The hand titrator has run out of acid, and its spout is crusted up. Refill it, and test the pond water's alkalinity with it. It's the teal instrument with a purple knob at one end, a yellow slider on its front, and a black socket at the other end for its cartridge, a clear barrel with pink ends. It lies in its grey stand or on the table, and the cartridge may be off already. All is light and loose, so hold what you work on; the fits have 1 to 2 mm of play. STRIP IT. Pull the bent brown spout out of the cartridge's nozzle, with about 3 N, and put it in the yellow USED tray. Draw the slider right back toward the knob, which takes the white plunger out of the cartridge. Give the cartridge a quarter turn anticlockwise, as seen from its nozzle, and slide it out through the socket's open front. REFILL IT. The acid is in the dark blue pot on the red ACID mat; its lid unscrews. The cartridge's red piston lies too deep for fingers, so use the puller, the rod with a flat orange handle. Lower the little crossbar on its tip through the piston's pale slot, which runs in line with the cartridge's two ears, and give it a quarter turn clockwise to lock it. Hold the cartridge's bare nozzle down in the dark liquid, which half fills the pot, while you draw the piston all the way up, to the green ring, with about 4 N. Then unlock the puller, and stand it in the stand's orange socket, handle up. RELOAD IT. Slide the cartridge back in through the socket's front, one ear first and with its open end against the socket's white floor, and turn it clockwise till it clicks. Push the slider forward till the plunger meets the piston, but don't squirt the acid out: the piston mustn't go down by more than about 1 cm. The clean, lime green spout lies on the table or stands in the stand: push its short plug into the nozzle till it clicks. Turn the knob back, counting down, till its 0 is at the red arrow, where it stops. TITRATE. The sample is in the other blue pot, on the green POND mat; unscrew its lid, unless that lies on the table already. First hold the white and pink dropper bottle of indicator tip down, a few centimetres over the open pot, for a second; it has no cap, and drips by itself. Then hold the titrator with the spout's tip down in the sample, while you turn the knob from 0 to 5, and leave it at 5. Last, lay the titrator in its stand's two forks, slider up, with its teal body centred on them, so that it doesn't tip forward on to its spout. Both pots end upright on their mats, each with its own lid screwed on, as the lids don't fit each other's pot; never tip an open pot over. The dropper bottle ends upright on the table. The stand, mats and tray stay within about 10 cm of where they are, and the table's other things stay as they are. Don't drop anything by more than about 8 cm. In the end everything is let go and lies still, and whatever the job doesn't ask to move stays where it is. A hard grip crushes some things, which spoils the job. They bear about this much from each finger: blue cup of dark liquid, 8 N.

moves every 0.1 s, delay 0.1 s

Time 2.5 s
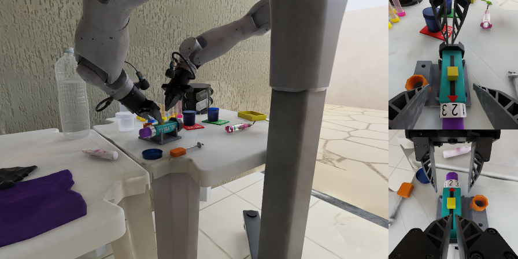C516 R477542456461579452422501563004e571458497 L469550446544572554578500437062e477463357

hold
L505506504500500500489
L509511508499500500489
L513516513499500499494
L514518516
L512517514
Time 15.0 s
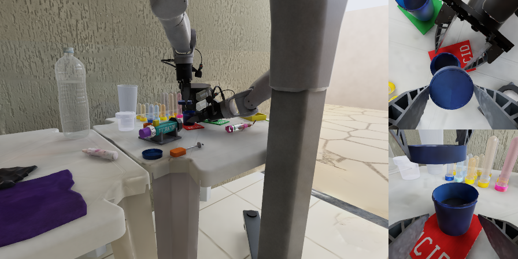C516 R501559500415537537540499592069e615483488 L488541499500600501509501400058e483455426

R556487490501487489500 L472529483500520501490e493499492
R556486494501485487500 L476542483499518501490e501506498
R556486498502482484471 L481548486499513501490
R556486500502480483471 L490549491499507500490
R556487503503478482483 L498536494499503500490
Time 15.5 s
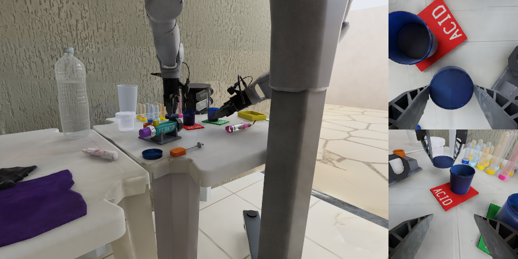C516 R528554493419558511508492599043e636465498 L476561493500600502481502402058e483457424

R557489504503477480500 L501521497
R557490505503475479500 L501509500
R555490506503474478500 L502504499
R548496507503475479500 L502501499500501500518
R540501505503477481500 L502501499500501500518
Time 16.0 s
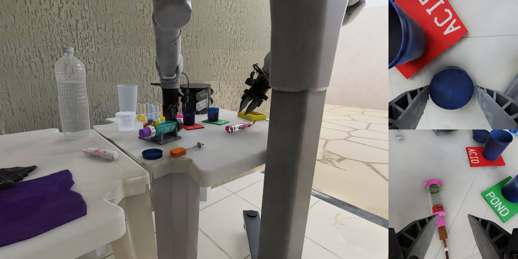C516 R558551492454586480454497589041e646447503 L477566492500600501480501402068e485460425

R523508502502485487500 L497488498500499499513
R508510500501492494500 L495476497500497498500
R502507497500496498500 L497465492502490494500
R501503498 L503462486502484489500
L519470481503480485480
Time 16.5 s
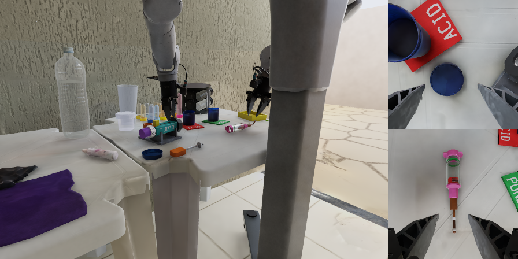C516 R563554493464590476445500583041e645446504 L478553488511599504499504400071e478457415

L536479481504477484480
L551491480503479484489
L556496481502481486500
L559500483502484487500
L560501485502485488500
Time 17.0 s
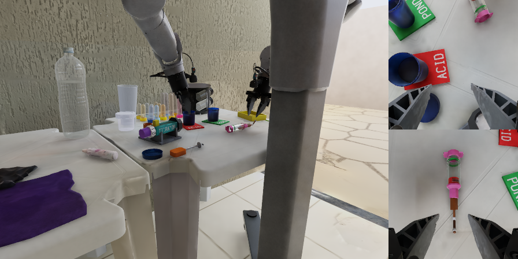C516 R563555492465590476444500583041e645446504 L503549480531593517536505407056e472460399

L560504487502487490500e503514481
L561506488502489490500e506516485
L560509489501491491500
L560511491500491492500
L551511496500494494500
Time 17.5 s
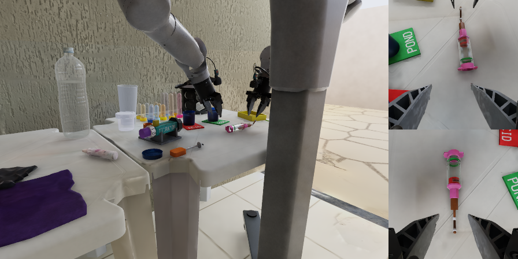C516 R563555492465590476444500583041e645446504 L531553476540588527555501416056e476469392

L541512498500497496500
L521506500
L509502499
hold
hold
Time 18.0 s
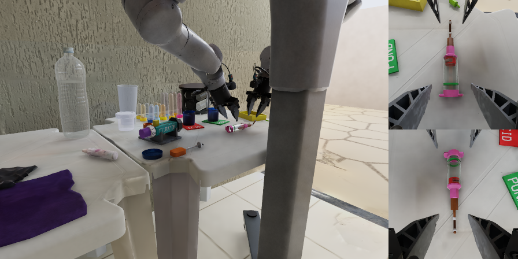C516 R563555492465590476444500583041e644447504 L538555476541587528557500418056e480475393

R496506498500499500485 L505509503501500499486
R493512496500498500485 L510519506501500499486
R490520494500498499492 L511522505500500500492
R490525492 L512520505
R491522492 L509515505
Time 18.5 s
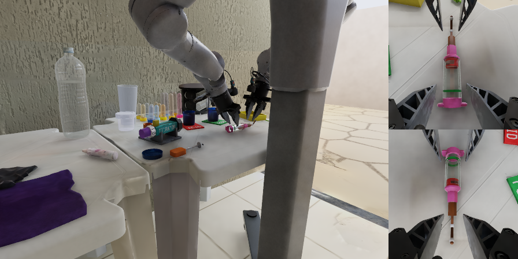C516 R559562491466591476442500582027e640450505 L542564479541586529557500418042e483477395

R494518492 L508512503
R497510496 L504506502
R500504497 L502502500
R501501499500500500473 L501500500500500500460
R501500499500500500473 L501500500500500500460
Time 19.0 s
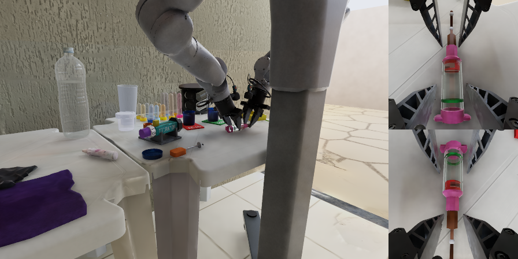C516 R557565489466591476442500581013e636454506 L543566480541586529557500418028e486479397

R501500499500500500487 L501500500500500500472
R501501499500500500487 L501500500500500500472
R501501500500500500487 L501500500500500500472
R505500503
R509500506
R512500508
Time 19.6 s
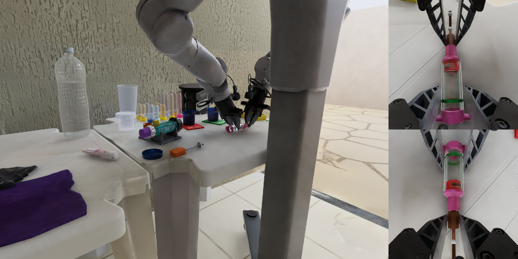C516 R559565490465590475441500581013e638452506 L544566480542586529557500418028e486479397

R514500511 L498501499
R519489524503496497490 L496502499
R520475534504492497490 L498501500
R513471549508486497490
R512474557510481495490
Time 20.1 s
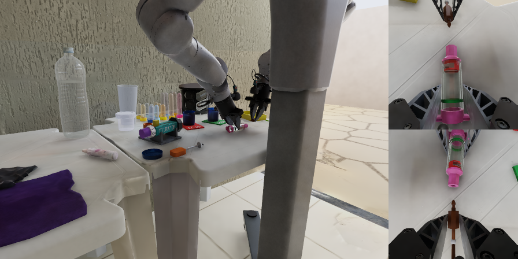C516 R568559500473593475431500572013e640447506 L544566480541586529557500418028e486479397

R508479562511478494490
R507483564512477494490
R505490562512477494490
R504495560511477493490
R501501542508484495490
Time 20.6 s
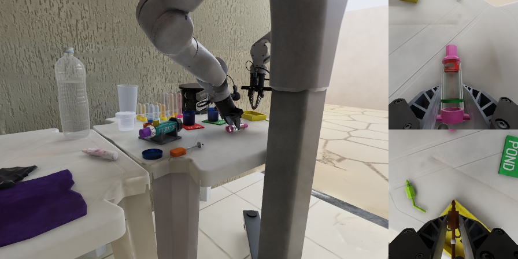C516 R573553532495599487406499535013e633443510 L544566480541586529557500418028e486479397

R498505526505491498490
R500505510502496499490
R500502504
hold
hold
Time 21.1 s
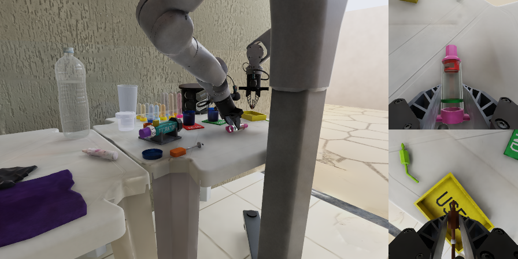C516 R573555537496599490404500529013e627445512 L544566480541586529557500418029e485479397

hold
R499510501 L500500499500500500520
R499519501 L500500499500500500520
R500525498501499499490 L497493497500500500517
R500525498 L495486496
R500515498 L488474489502500498500
R500505499 L483466483503499496500
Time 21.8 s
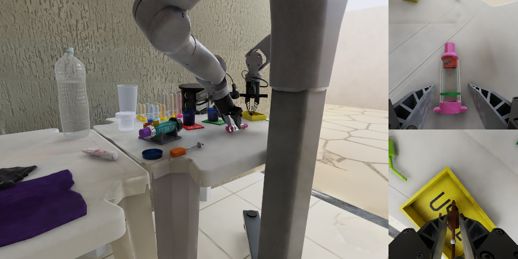C516 R573564537497600491404500529013e624448512 L540560476542586529557500418047e481475389

R499500501500500500515 L474473471505498494500
R499500500500500500515 L470482463507498492500
R497488506501505499512 L464493454505497492506
R494477513501510499500 L463497454505497493506
R481463520502514500500 L463500454504497493500
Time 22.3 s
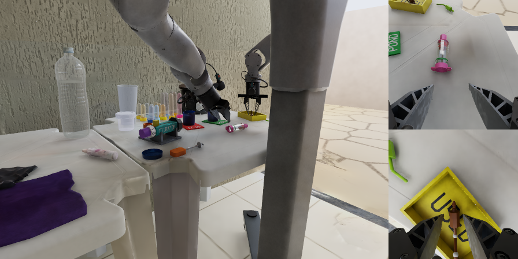C516 R572558539499600492408502538027e623447512 L525553457553575540560501420053e475464368

R473457522503517500500 L463501454504497494500
R464460508503518500529 L461503455504497495500
R461466494503517500529 L461505455503498494500
R463478470502515500517 L460506456503498495500
R466485456502514500500 L459507457503497495500
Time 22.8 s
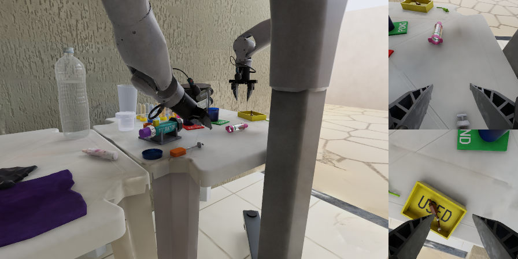C516 R557544538499600497423501564055e621443513 L508554437559566547562501422053e474455354

R472495446501511500500 L461508456502498495500
R476500444501511500500 L460509456503498496500
R483505440500509499500 L461510459503498496500
R485507439500508499500 L463512460502498496500
R488511439499506500500 L473512472501498497500
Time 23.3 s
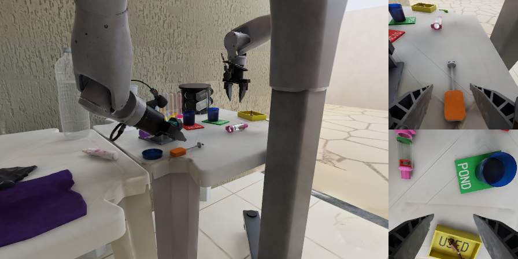C516 R547544511500600501439499579056e616446513 L488558416563557553564500423053e475454351

R489513438499505500500 L483513481501499498500
R493517439 L495507494
R494517444 L500503499
R496516459502497500500 L502499502
R498516468501497500500 L501499502
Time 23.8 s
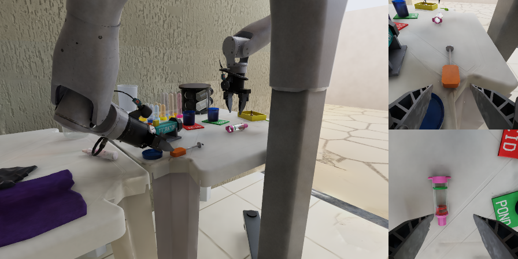C516 R543552484499600501443499582056e606448513 L483561411563556554565499424053e475457353

R500510482 L501499502
R501504493 L502499502
L501499501
hold
hold
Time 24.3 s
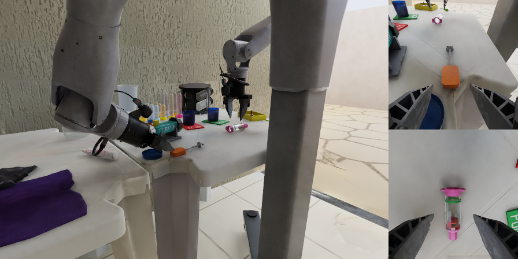C516 R543555479500600500442500582056e601450512 L484561411563556554565499424053e476458354

hold
R501510500500500500486 L507505506500499500489
R501520500499499500486 L514511512499498500489
R503524499499499499492e485502497 L518513513499499500493
R502522499e482500497 L516512511
R499515501 L511509508
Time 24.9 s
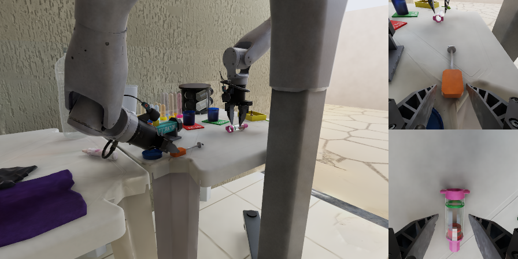C516 R544564479500600499442501581042e598451511 L489566416562556555566500425042e476460355

R499511501 L509507506
R500507500 L504504502
R501503499e494497500 L502502500
R500501499500500500460e495496500 L501502498499500500460
R498499501501500500460 L501502498499500500460
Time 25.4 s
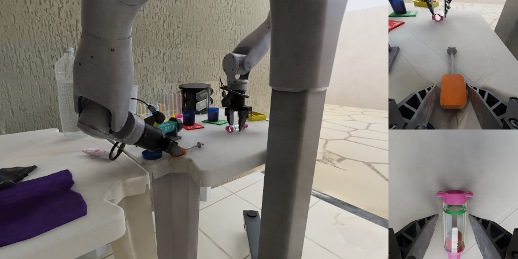C516 R544566479501600499442501581028e595451511 L491567418562556555566500425032e477461356

R499499500500500500472 L500502498499500500468
R499499500500500501473 L500502498499500500468
R500500500500500501473 L501502498500500500468
L501502498
L500502498
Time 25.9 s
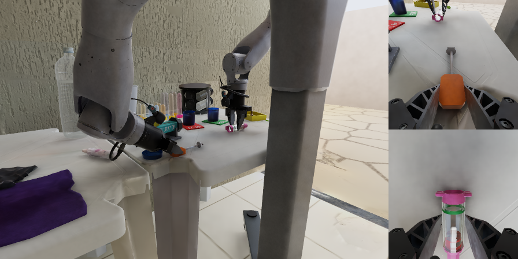C516 R543566479500600500442500581028e597451511 L491567418562556555567500425032e476460355

R497492501501504508490 L498491504499502502490
R495485502501509516490 L496480511499503504490
R491475504500515525490 L489466528501506510490
R485468508501519531490e560498501 L485459540502508515490
R478466513501521533490e550501496 L485455549504510517490
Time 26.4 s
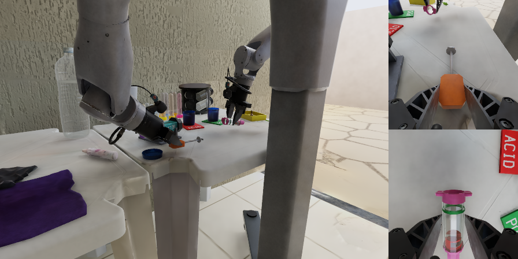C516 R534554482459591507466477591028e612452511 L488555428557567547558508419032e473453354

R472467516501521534490 L487457549503511518490
R467470519501520533490 L488458551503512520490
R464472519501519532490 L489458552504513521490
R460475520501519532490 L491458552504514521490
R458478518501518533490 L493459553503514521490
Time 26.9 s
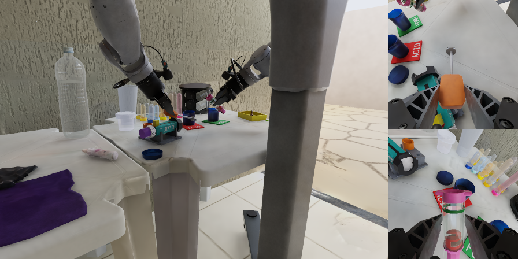C516 R516538493422555530514468594028e620459507 L482539448541583538535524409032e470448358

R458482516501518533490 L495458555503515522490
R458485515501519533490 L496458555503516523490
R458491512501514525490 L498459554503516525490
R459497510500509517490 L500459554504516525490e494504546
R472506508500504509490 L504460554503518526490e496501551
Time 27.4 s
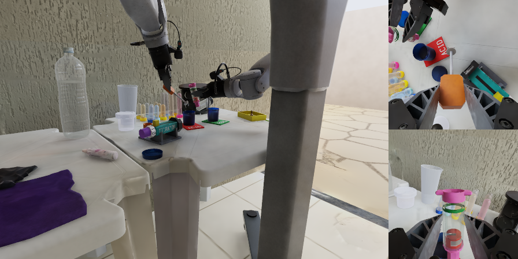C516 R494530503417511554552483584028e607476497 L478519475507594532491533406032e466448379

R485518503 L505460554503518527490
R495523500 L510461554503520529490
R498521499 L512463553502520531490
R500520498 L517477542501518526490
R501520498 L519490530501514521490e508480540
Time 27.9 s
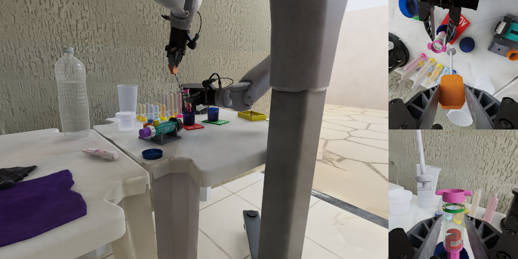C516 R492540504417510555553484583028e600481491 L483504499472588538449520416032e467445402

R501519498 L513508514500508511490e505485524
R500519498 L506516507500503504490
R500512498 L500512501
R500505498 L501504500
hold
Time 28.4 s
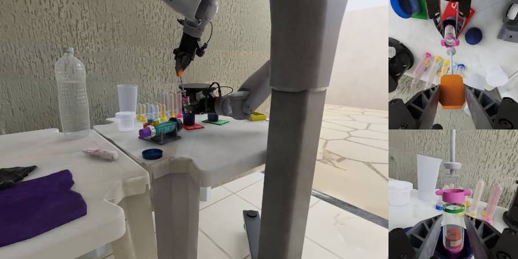C516 R492545504417510555553484583028e598484487 L486509501468586540444516419032e469443410

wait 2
R501503499 L502502500501497502490
R501505500 L505505499502493503490
R501504500 L507510499500496501490
L505510500e502494507
L501509500e500491505
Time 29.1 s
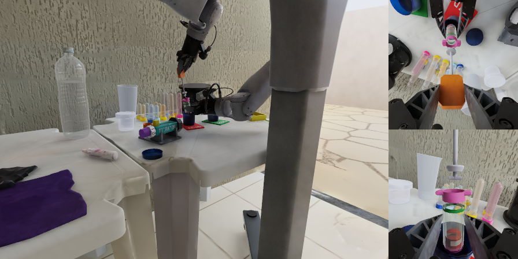C516 R492547504417510555553484583028e598484487 L487512501464585539448516416032e471444412

L499507501
L501508501
L501509501
L501506500e501496503
L500502500e500494502
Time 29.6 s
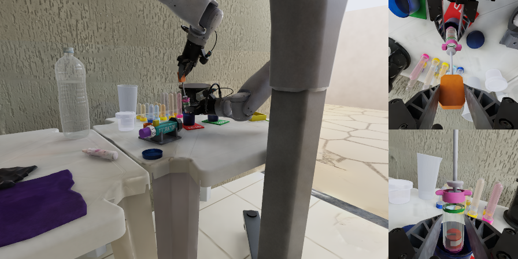C516 R492547504417510555553484583028e598484487 L488516501464585538448516416032e471443414

L499498501
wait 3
L500501500
L501502499
L502506499
L502509500
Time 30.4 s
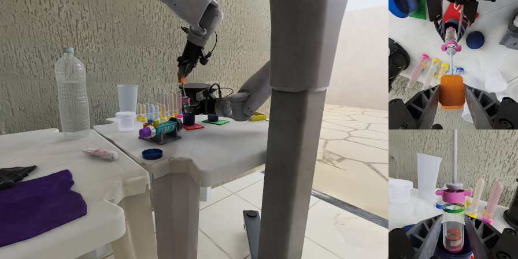C516 R492547504417510555553484583028e598484487 L488516502463585539448516416032e471442415

L503517501e503500506
L503522501e505502508
L503523501
L504523501
L503518501
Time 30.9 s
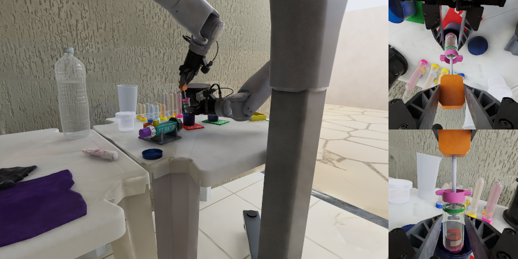C516 R492547504417510555553484583028e598484487 L489526503463585539448516416032e473444417

L502513500
L502511500
L502512500
L502507500500507500490
L501503500502515501490
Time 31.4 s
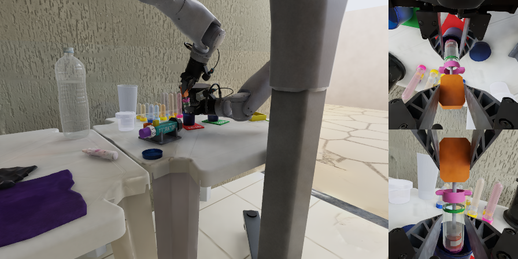C516 R492547504417510555553484583028e598484487 L490531503465585540445516418032e473446416

L501501500503522502490
R499499499 L501500499504527502490
R498499498 L500500498504529502490
R498499498 L500500497504529502490
R499499499 L500500498504528502490
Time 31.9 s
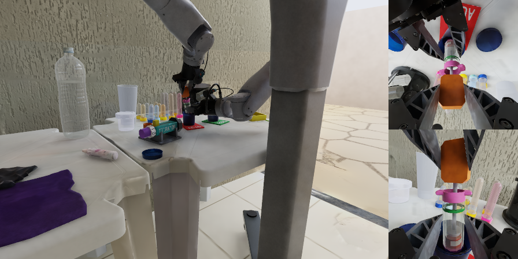C516 R492547504417510555553484583028e598484487 L491531504489579560410518460032e468441406

L500501498504528502490
L500501498504528502490
L500501497504528502490
L500501497504528503490
L500501498504528503490e500489505
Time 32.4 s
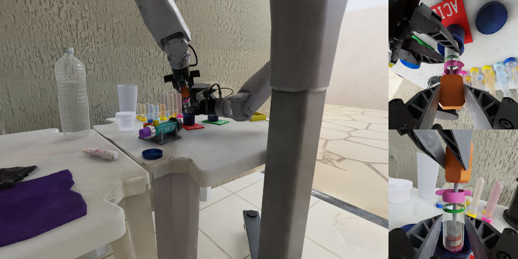C516 R492547504417510555553484583028e598484487 L492530504517574565402516507032e465436402

L500501498504528502490e502491510
L500501499504528503490
L500502499503523503490
L499502500503519502490
L498497499501510501490
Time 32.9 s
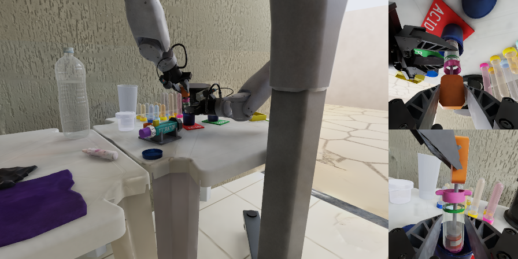C516 R492547503417510554553484584028e598484487 L493530503543570557415510552032e466433405

L497491499
L498487499
R502502502 L497485499
R502503502 L497485499
R502503502 L497485499
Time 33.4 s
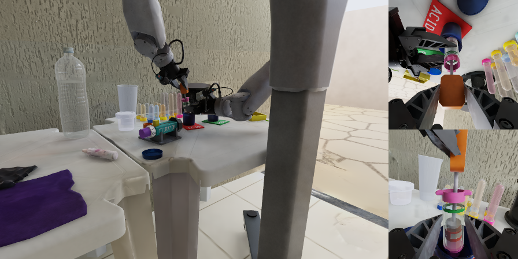C516 R492546503417510554553484584028e597484487 L492524503543571555416510553032e466430404

R502502501 L498485499
R501502500 L498485499
L498486499
L498488500
L499493500
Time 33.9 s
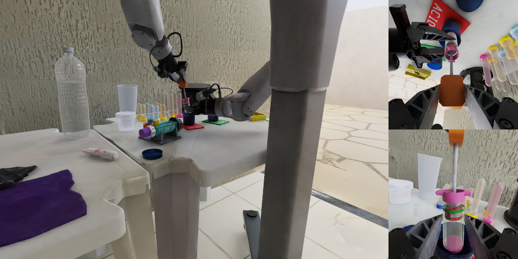C516 R492547504417510554553484583028e597484487 L491519502543571555416510553032e465427402

L500496500
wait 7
L501500501
L501501501
L500501501500493499490
L500502501499485499490
L499501500497478498490
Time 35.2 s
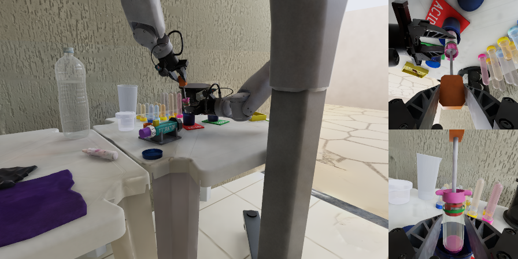C516 R492547504417510555553484583028e597484487 L490519503538571560411511543032e464427400

L499501499495473497490
L499501499495472498490
L500501499495472498490
L500501499496472498490
L500501499496472498490
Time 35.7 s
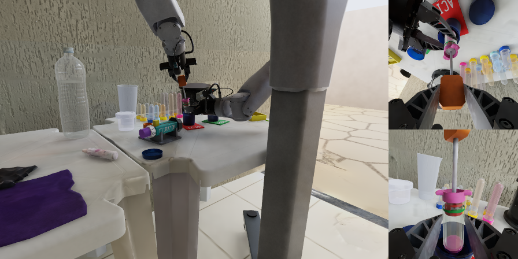C516 R492547504417510555553484583028e597484487 L489519502504576565403517486032e464430399

L501501499496473498490
L501501500495472498490
L501501501495472498490
L501501501496473498490
L501501501496472498490
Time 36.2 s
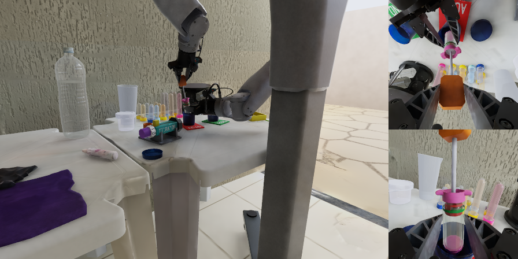C516 R492547503417510554553484584028e597484487 L488519502476582552424518437032e467434407

L500501501495472498490
L501502501496477498490
L501502501497482499490
R499497500 L499499499498491500490
R498497500 L499494499
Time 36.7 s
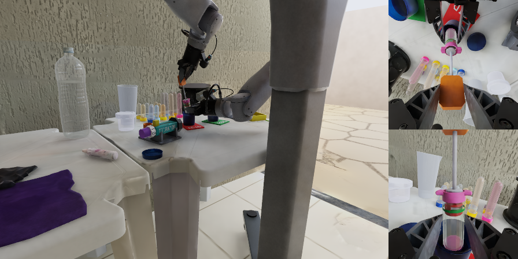C516 R493547504417511555553484583028e598485487 L488517502464585539448516416032e471436416

R498497500 L496486497
R498497500 L495481497
R498498500 L499479495500508502490
L504479493500517504490e492477485
L494493476499527507490e484478461
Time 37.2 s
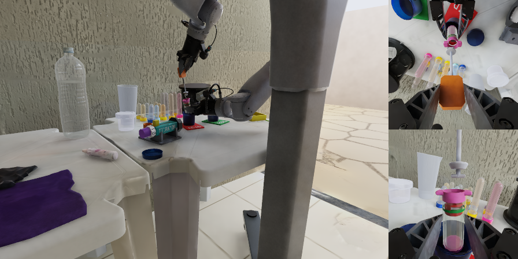C516 R492547504417510555553484583028e598484487 L489507500469583546433515428032e467431406

L481507461499534509490
L469519448498530507490
L464520446498525506490
L460521447498520505490
L459522448498517504490
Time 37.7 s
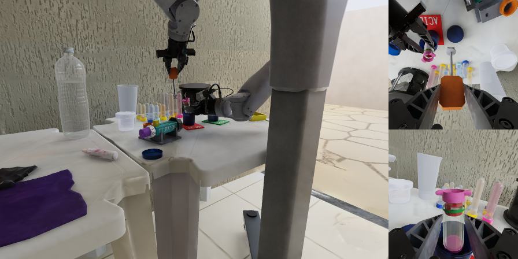C516 R492547504417510555553484583028e598484488 L476513479487580559404505472032e463426377

R500493500 L458524450499514504490
R500486500 L456525451499512504490
R501477501 L464525460498507503490
R501471502 L470524469498503502490
R508472499500497494490 L485516483
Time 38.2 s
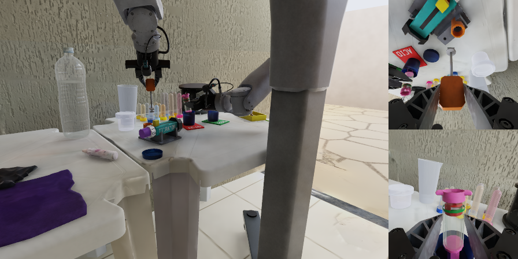C516 R492539503417511554553484584028e602479493 L461521463494579561400501490032e466427358

R515476496499494488490 L493510490
R529489491499488477490 L500505496
R539501486499482469490 L500504497
R546508486498481465490 L499503497
R547510487498481464490 L499502498
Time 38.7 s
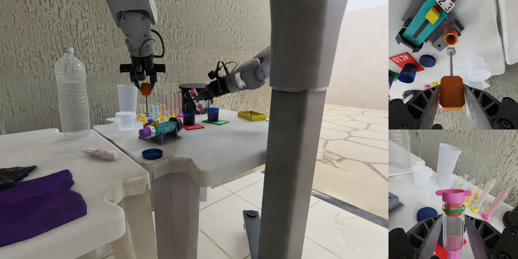C516 R506538495420550532519470594028e613464506 L459524461494580560401500489032e467427357

R545512486499480465490 L499502499
R545514487499480465490
R543517485499480465490
R542519485499480465490
R540526483499480465490e458486505
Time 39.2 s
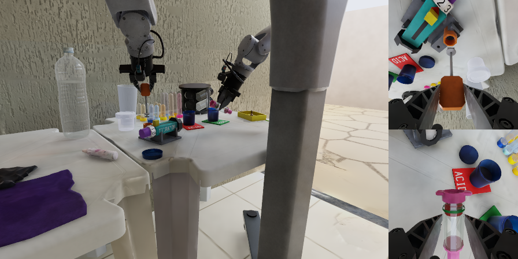C516 R531548485463593506465480592028e613448512 L459524460494580560401500489032e467427357

R539531483499480465490
R527530487499485475490
R515528493500490485490
R508517497501495493490e473497495
R504506498501498497490e485495498
